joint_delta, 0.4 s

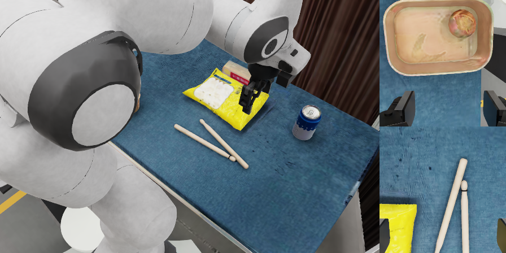R joints -1 -19 -4 -144 -1 126 39, 426 -290 253, 1 1 -100, -100 -3 -1, 85. L joints -5 -31 -7 -159 -4 119 39, 305 187 214, -15 2 -99, -99 4 15, 55. Camera -134 -541 889, 47 40 -78, 65 -76 0

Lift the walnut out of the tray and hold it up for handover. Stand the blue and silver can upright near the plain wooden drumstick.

R496637479597502533445500 L478597474490466559468501
